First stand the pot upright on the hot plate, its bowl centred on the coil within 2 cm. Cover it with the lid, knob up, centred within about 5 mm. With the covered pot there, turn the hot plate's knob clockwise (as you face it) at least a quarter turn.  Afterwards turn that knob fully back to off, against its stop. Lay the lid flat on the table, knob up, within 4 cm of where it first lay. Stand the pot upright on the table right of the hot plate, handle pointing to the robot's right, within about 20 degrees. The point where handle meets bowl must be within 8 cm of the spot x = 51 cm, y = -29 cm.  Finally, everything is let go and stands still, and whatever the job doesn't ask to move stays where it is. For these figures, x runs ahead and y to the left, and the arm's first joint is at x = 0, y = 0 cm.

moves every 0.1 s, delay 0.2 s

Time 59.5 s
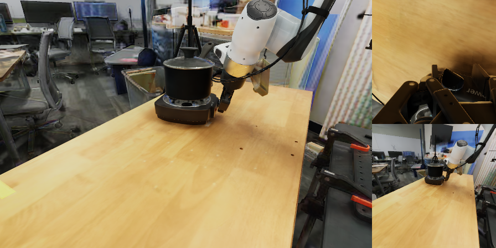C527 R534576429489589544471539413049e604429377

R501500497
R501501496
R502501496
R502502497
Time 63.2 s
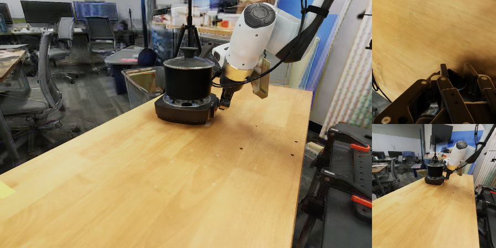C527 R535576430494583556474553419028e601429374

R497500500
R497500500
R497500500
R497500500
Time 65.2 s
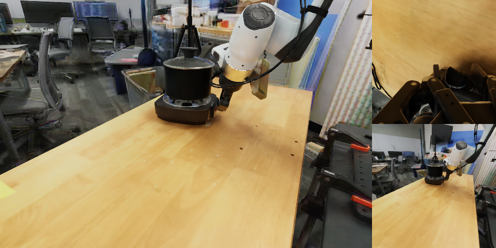C527 R534575430494582557473554420046e601428373

R514452463492499498505
R517434464489498497507
R519421470488497497500
R519418479488497497505
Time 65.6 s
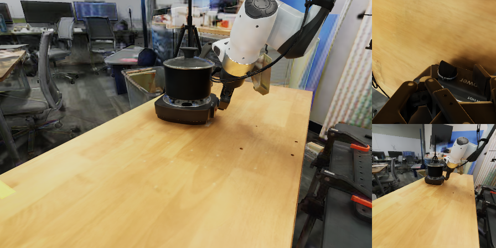C527 R534568424494586551473548416052e605423367

R519436486492497498500
R518441488492496498500
R515460488494496498500
R511454489491496498500
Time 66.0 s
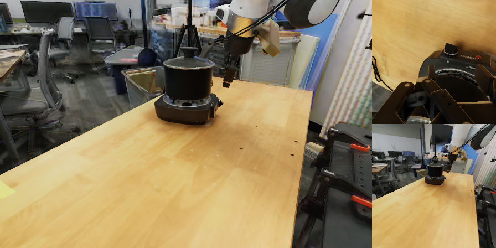C527 R536548421495591542474539412057e614414354

R509464490493497498500
R508452491491497497500
R495447496488496496506
R480441500484496496506
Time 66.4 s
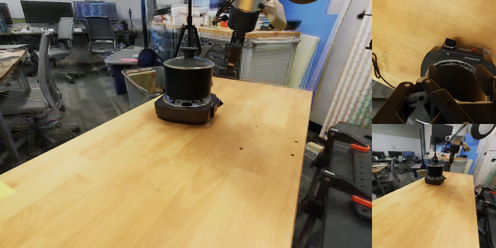C527 R537537420495594534476532408057e619410345

R464453504484495496508
R454470505485495497500
R450488506485495498500
R446502508484496499500
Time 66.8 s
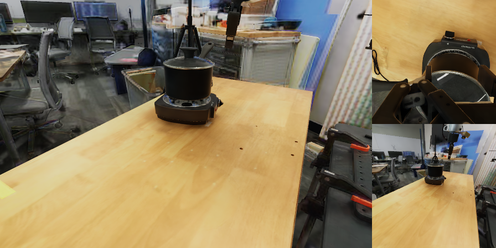C527 R531520423498597523479522405067e619410343

R444507510484496499500
R443507510485496499500
R455506505488497499500
R459510502489497500500
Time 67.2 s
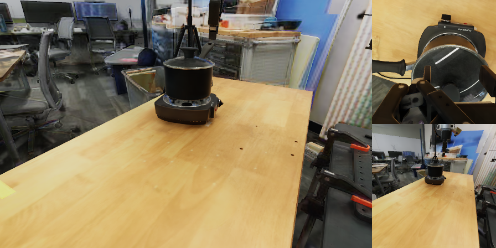C527 R519520427500599513481513403067e613414353

R465513500490497500500
R468514498491497500500
R472513498491497500500
R476511497492497500500
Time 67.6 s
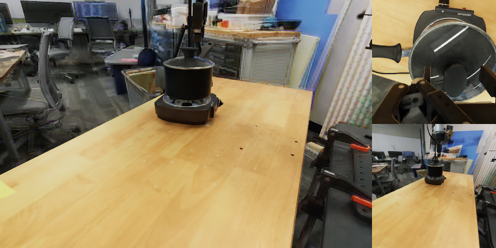C527 R510523430500600507481506402067e606420363

R481509495494497500500
R486508493495497500500
R489508491496497500500
R492507491497497500500
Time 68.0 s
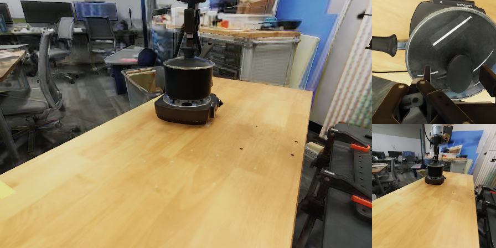C527 R506527432500600503481503402067e603424368

R493507492497497500500
R493508493498497500500
R493505494498497500500
R493503494498497501500
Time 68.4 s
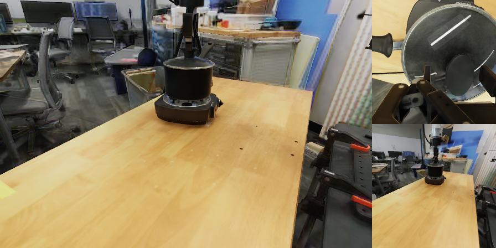C527 R505530431501600501481502402067e601425369

R493501495499497501500
R493499495499497501500
R493499495499497501500
R493499495499497501500
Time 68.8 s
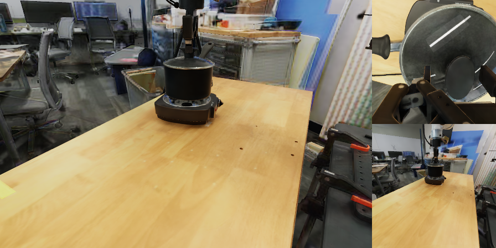C527 R505531431501600501481501402067e601426369

R494500495
R496500496
R498500498
hold
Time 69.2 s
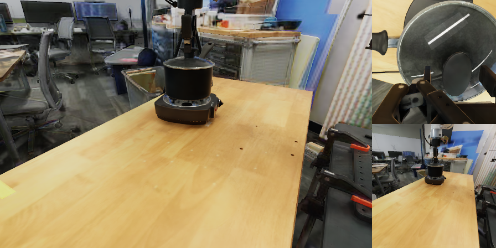C527 R504531430501600501484501401067e601426369

hold
hold
hold
hold
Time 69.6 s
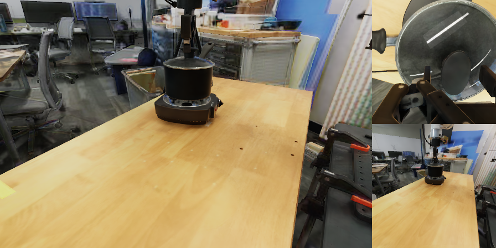C527 R504531430500600500484500401067e600426369

hold
R500500499500500500460
R500500499500500500460
R500500500500500500460
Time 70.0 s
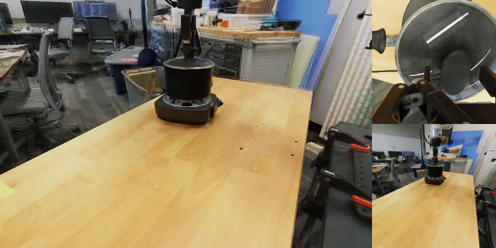C527 R504531430500600500484500401063e600426369

R500500500500500500460
R500500500500500500460
R500501499500500500463
R500501499500500500463
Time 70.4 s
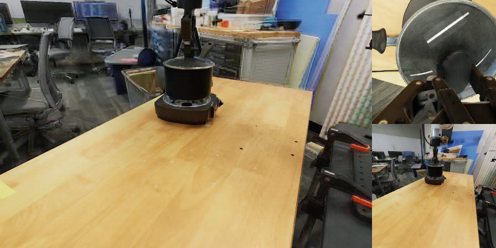C527 R504530430500600500484500401037e600426369

R500501499500500500463
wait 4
R500489499
R501478498
R508472487500498500490
R516466476
R522465470500497499490
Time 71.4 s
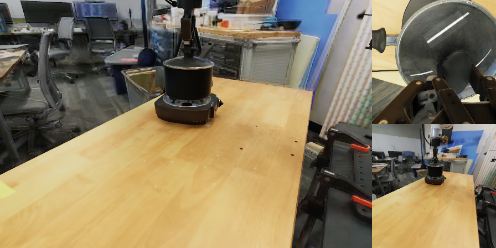C527 R503530430500600500484500401037e601425368

R531470460500495499490
R537476457501494499490
R543482455501493499490
R536486469502495499490
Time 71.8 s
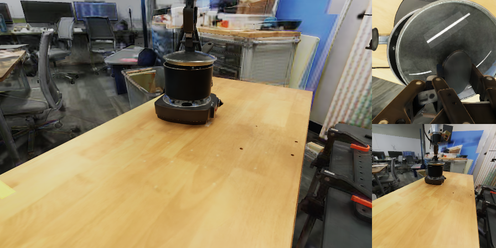C527 R506524421500600498489498401037e604421362

R535489470502496500490
R535491469503496501490
R536493464502495501490
R531492473503496501490
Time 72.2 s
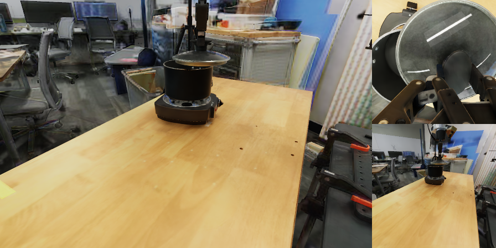C527 R513523410501600497494497400037e610415354

R532492472503496501490
R533492471503496501490
R535494466503496501490
R529493474504497501490
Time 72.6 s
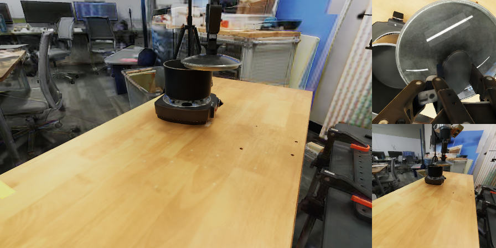C527 R520524400501600497499497400037e615411346

R530495472504497501490
R531497470504496501490
R533499465503496502490
R526497474504497502490
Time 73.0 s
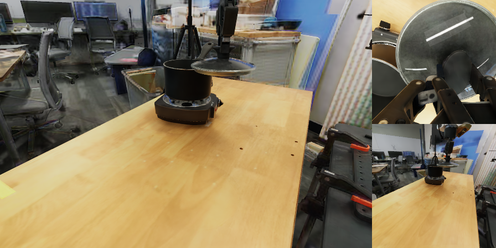C527 R527525391502600497502497400037e620409338

R527501474504496501490
R527505473504495501490
R529511469504495502490
R523507477504496502490
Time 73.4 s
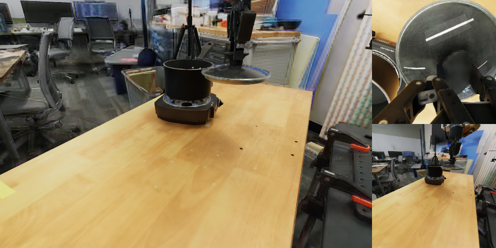C527 R533528382502600497507497400037e624408330

R523512479504496502490
R522516481504495502490
R523523478503494502490
R521531480503494501490
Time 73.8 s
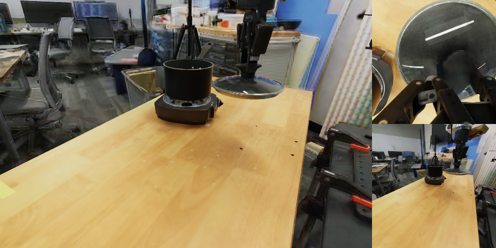C527 R538533374501600497511497401037e627408325

R518535483503494501490
R515538486503494501490
R509527492502496501490
R505530495501496501490
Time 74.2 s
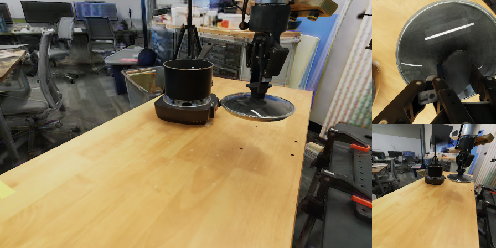C527 R544544368501600499517499401037e627408325

R502534498502495501490
R501540499502494501490
R501532500502495500490
R501531502501497500490
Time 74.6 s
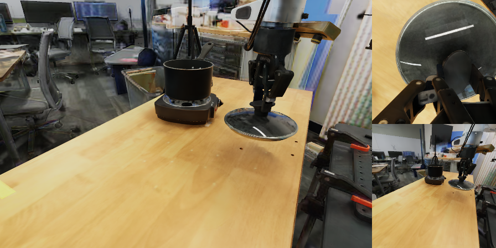C527 R546554365500600499522499402037e622408330

R499528504501498500490
R498527505502498501490
R498525504
R497521504
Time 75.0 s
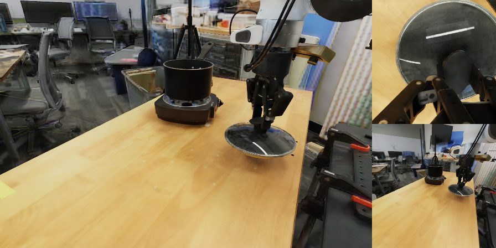C527 R546564365501600499526499403037e616410339

R498513505
R497509506
R496506507
R495506507
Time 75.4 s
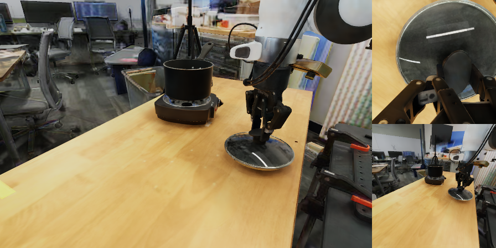C527 R547570364501600499527498404037e611412346

R495507506502500501490
R495508504
R495508503
R495505503
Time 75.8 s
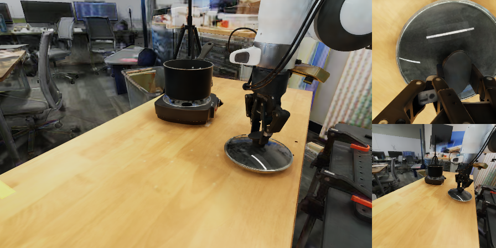C527 R547573365501600499527499404037e609414348

R495501503
R495500503
R495500503
R495500503
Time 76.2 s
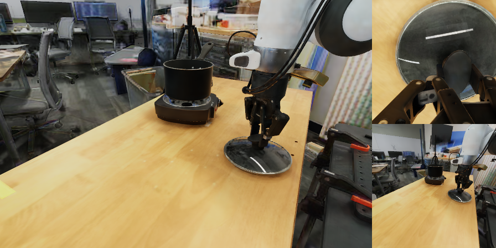C527 R547574365501600499528499404037e608414350

R495500503
R495500503
R495500503
R495500503501501501518
R495500503501501501518
R495500503501501501518
R496500503501501501511
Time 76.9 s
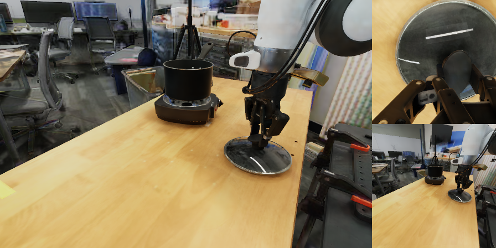C527 R547574365501600499528499404044e608414350

R498501502
hold
hold
hold
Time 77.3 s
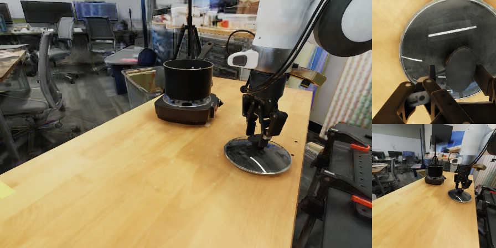C527 R546574366500600500527500404055e608415350

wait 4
R500487500
R500476500
R500455502
R503437505
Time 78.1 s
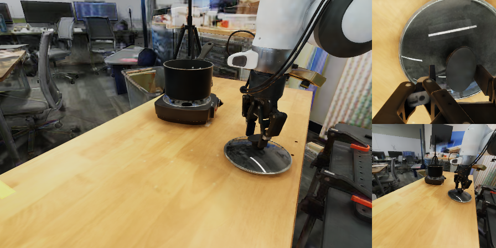C527 R545573365499600500526500403055e609414348

R502424514502498498500
R500418521502497498500
R494424531502497499495
R488432538500498499495
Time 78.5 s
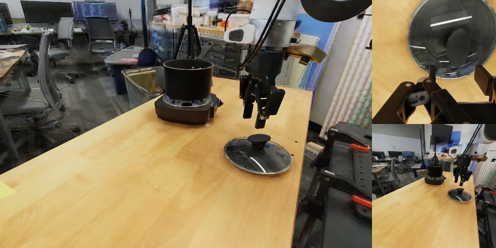C527 R542556369499600500525500403055e617410337

R486450540499498499495
R484466540497498499500
R483477539497498498500
R488488527497498498500
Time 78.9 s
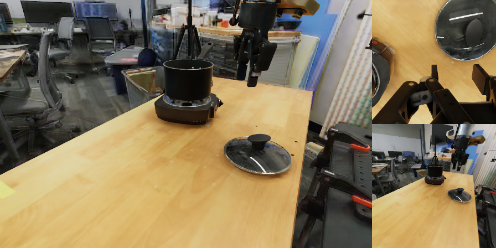C527 R536537380498600503525503403049e624408329

R485494528496497498500
R483497530496497498500
R480496536497497498500
R484497529497497498500
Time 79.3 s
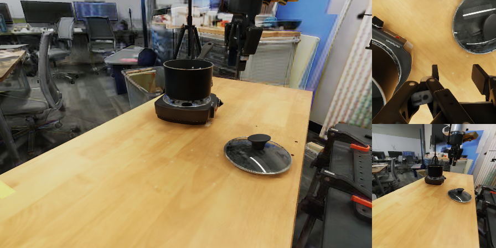C527 R532533390498600503524503403049e622409335

R482498530496497498500
R480498532496497498500
R477497537497497498500
R482498529497498498500
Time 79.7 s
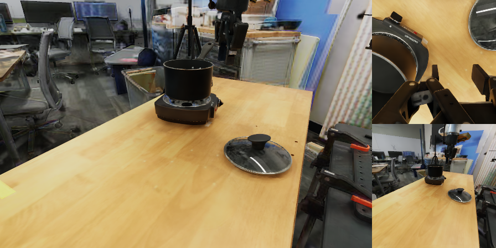C527 R527532400499600503525503403049e617410343

R481498530497498498500
R480498532496498498500
R477496536497498498500
R481497528497498499500
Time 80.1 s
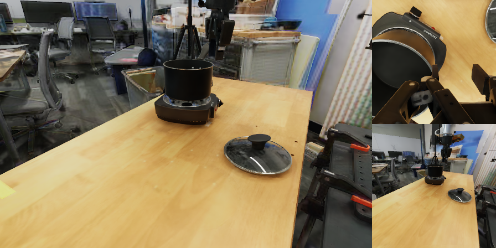C527 R521531410499600503526503403049e613413351

R480498530497498499495
R479498532497498499495
R476496537497498499500
R480497528496498499500
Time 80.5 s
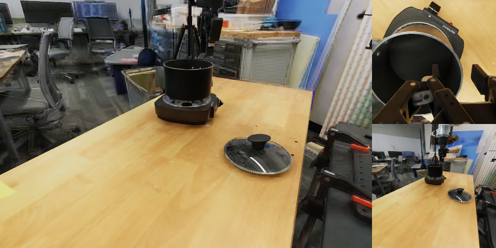C527 R516530420499600503525503403044e609417358

R479499529496498499500
R477500531497497499500
R474500536497497499500
R478500528497497499500
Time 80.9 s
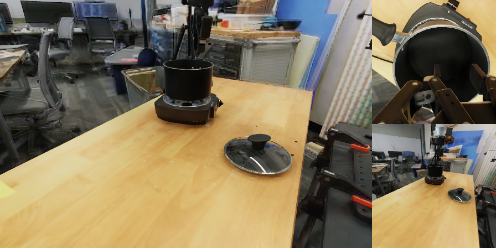C527 R510529431499600503524503403044e605422366

R477505529497496499500
R476508530497496499500
R473511534497496499500
R478509526497496499500
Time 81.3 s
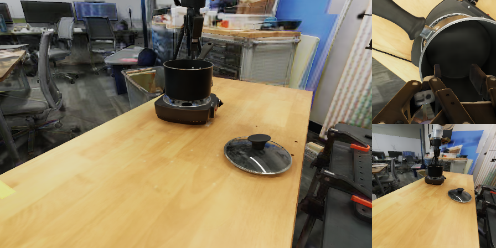C527 R505530441500600503524503403044e600429373

R482517519497496500500
R486522512497496500500
R490523507497497499500
R491521506497497500500
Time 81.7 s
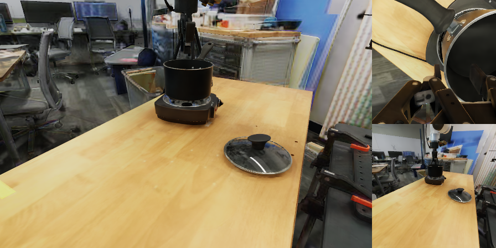C527 R500535448500600502524502403044e595437378

R492517504498497500500
R493513503498497501500
R494509502499496501500
R494507501499496501500
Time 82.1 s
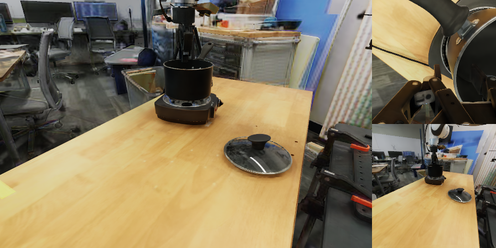C527 R500542450501600501524500403044e592442381

R495506500499496501500
R495507500499497501500
R495507500499497501500
R495505500499497502500
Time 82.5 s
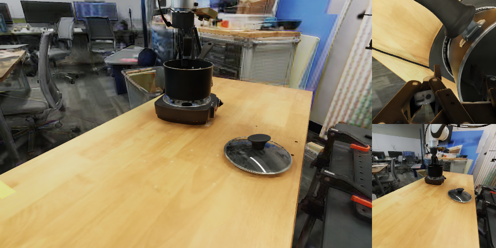C527 R499545450502600501524500403044e592443382

R495502500499497502500
R495500499499497502500
R496498499499497501500
R496498499499497501500
